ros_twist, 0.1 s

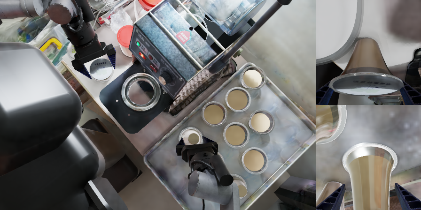R 304 -263 52, 24 34 -91, -82 58 0, 77. L 210 163 72, -13 -48 -87, 96 -27 0, 96. Camera 191 -191 951, 11 13 -99, 76 -65 0

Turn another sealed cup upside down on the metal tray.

right_twist: {linear: {x: 0.000, y: 0.000, z: 0.000}, angular: {x: 0.00, y: 0.00, z: 0.00}}
right_gripper: {position: 0.078}
left_twist: {linear: {x: 0.002, y: -0.001, z: 0.009}, angular: {x: 0.00, y: 0.03, z: 0.01}}
left_gripper: {position: 0.092}
